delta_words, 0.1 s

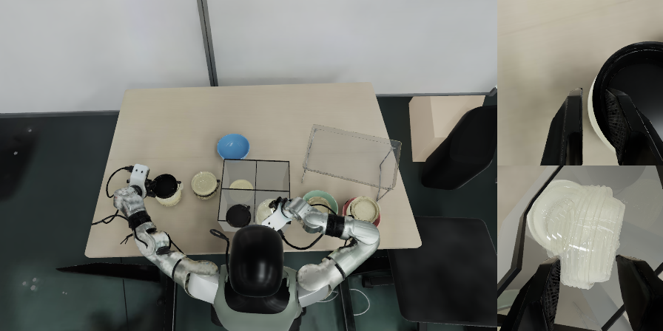R 85 951 378, -29 90 32, -63 -43 64, 42. L -355 972 500, 21 68 71, 96 -1 -28, 18. Camera 1078, -1 86 50, 100 1 0

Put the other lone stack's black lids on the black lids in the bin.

R left 2 down 8 away 1 tipaway 0 close 42 L right 1 down 9 away 1 tipaway 1 close 18
